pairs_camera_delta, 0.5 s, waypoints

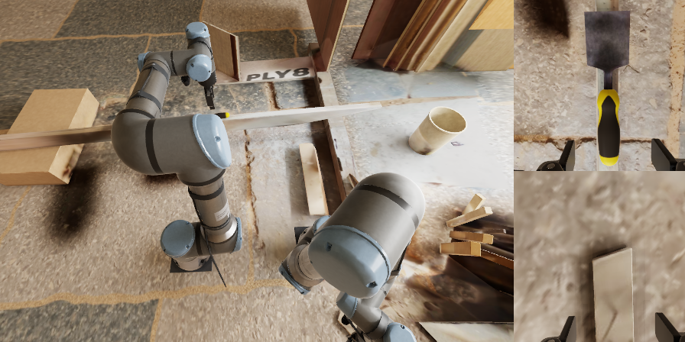R 354 573 852, 0 49 87, 73 -59 34, 72. L -197 -303 1035, 0 49 87, -12 -86 49, 69. Camera 1060, 0 -49 -87

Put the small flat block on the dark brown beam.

R: position x=+0 y=+12 z=+20 rotation rx=-0.1 ry=+0.1 rz=+0.0 grip=+1 | L: position x=+0 y=+0 z=+0 rotation rx=+0.0 ry=+0.0 rz=-0.1 grip=+1
